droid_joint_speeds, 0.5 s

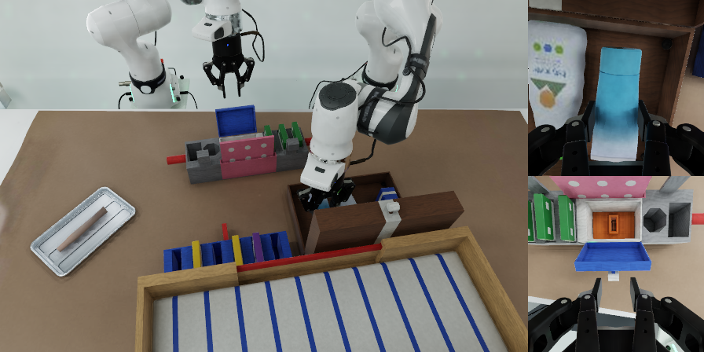R joints 33 -36 21 -155 2 132 43, 253 -96 182, 24 4 -97, 16 -99 0, 38. L joints -15 17 -16 -113 16 136 -53, 573 141 69, 12 4 -99, 26 -96 -1, 45. Camera 1060 -13 860, -60 1 -80, 1 100 0

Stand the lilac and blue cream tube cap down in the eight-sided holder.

[-0.04, 0.42, -0.66, 0.54, 0.43, -0.07, -0.65, 0.57, 0.02, -0.05, -0.05, 0.15, -0.70, -0.18, -0.52, 0.94]
